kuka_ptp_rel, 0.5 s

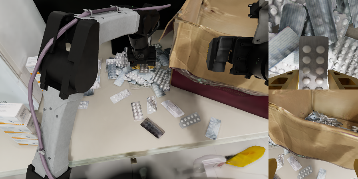R joints 23 51 64 -48 19 13, 269 -173 309, 84 2 -55, 1 -100 -1, 94. L joints -21 129 108 -54 -1 -23, 466 53 64, 25 -8 -97, 3 -100 9, 35. Camera -57 -6 573, 62 12 -78, 14 -99 -5

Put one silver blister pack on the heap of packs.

R: GRIP(94.0)
L: PTP_REL {A1 0.36, A2 3.69, A3 3.58, A4 -0.56, A5 0.30, A6 2.10}
L: GRIP(28.1)
